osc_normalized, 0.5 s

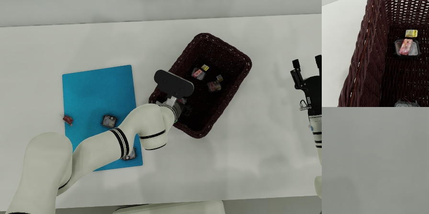R 419 -406 195, 97 8 21, 10 -99 -10, 60. L 401 -78 32, 40 -29 -87, -59 -81 0, 47. Camera 158 14 912, 26 -3 -96, -13 -99 0

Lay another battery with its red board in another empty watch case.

[0.000, 0.000, 0.000, 0.000, 0.000, 0.000, -1.00, -0.134, 0.133, 0.474, -0.010, -0.003, -0.197, -0.55]
